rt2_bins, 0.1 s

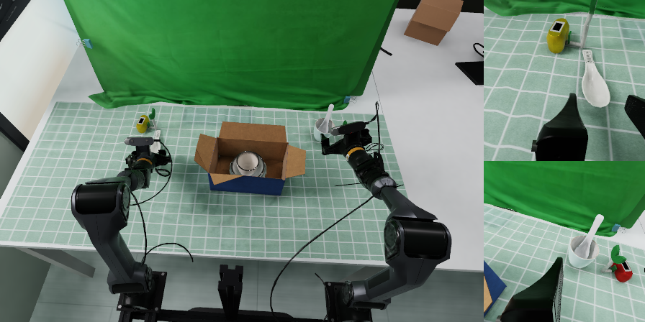R 473 -271 170, 88 14 -45, 25 -95 18, 95. L 436 352 45, 78 10 -61, 12 -99 0, 60. Camera -121 29 938, 52 1 -85, 6 -100 3

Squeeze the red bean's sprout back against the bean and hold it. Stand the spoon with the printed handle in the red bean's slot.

0 134 112 115 134 126 129 1 128 128 128 128 128 128 102
